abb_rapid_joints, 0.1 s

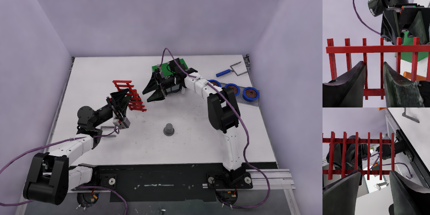R joints 27 128 103 -27 -70 56, 350 65 185, -23 93 -27, -20 -32 -93, 44. L joints -10 67 20 60 49 59, 311 140 248, 50 -86 15, -24 -30 -93, 29. Camera -168 3 941, 51 0 -86, -1 -100 0
T_ROB_R: MoveAbsJ [27.3,127.6,103.2,-26.9,-70.0,56.4], vmax, fine, tool0;
T_ROB_R: g_MoveTo 44.5;
T_ROB_L: MoveAbsJ [-10.5,67.3,20.3,59.7,49.0,59.4], vmax, fine, tool0;
T_ROB_L: g_MoveTo 28.7;

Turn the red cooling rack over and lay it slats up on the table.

T_ROB_R: MoveAbsJ [27.4,126.4,101.7,-26.1,-72.0,57.2], vmax, fine, tool0;
T_ROB_R: g_MoveTo 44.3;
T_ROB_L: MoveAbsJ [-11.0,67.2,21.3,59.7,48.5,60.0], vmax, fine, tool0;
T_ROB_L: g_MoveTo 0.0;
